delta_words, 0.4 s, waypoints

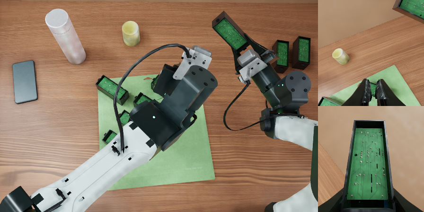R 218 640 414, -51 -10 86, 67 -67 32, 40. L 58 601 318, 14 51 85, 92 24 -30, 4. Camera 863, 0 94 35, 100 -1 0

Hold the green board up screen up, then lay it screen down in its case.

R left 37 up 66 near 13 tipaway 16 ccw 9 tipright 8 close 11 L right 10 up 10 near 11 tipaway 3 ccw 8 tipright 19 close 1
